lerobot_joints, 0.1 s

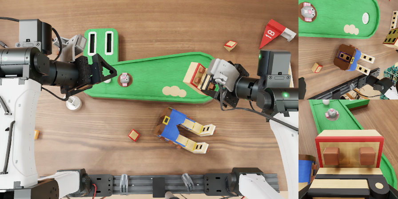R joints -1 69 59 -49 -39 -58, 286 -147 224, 42 63 -66, 89 -43 16, 63. L joints 1 84 91 -85 39 -10, 274 153 283, 18 -63 -76, 6 -76 64, 99. Camera 32 22 907, 28 1 -96, -1 -100 -1
{"right_j1.pos": -0.6, "right_j2.pos": 68.9, "right_j3.pos": 59.4, "right_j4.pos": -48.7, "right_j5.pos": -39.0, "right_j6.pos": -57.9, "right_grip.pos": 64, "left_j1.pos": 0.9, "left_j2.pos": 83.8, "left_j3.pos": 90.9, "left_j4.pos": -85.2, "left_j5.pos": 38.7, "left_j6.pos": -9.6, "left_grip.pos": 100}

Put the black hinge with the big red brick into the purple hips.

{"right_j1.pos": 2.8, "right_j2.pos": 67.8, "right_j3.pos": 54.3, "right_j4.pos": -35.5, "right_j5.pos": -51.1, "right_j6.pos": -54.3, "right_grip.pos": 51, "left_j1.pos": 1.8, "left_j2.pos": 86.5, "left_j3.pos": 92.7, "left_j4.pos": -86.2, "left_j5.pos": 44.4, "left_j6.pos": -16.9, "left_grip.pos": 99}
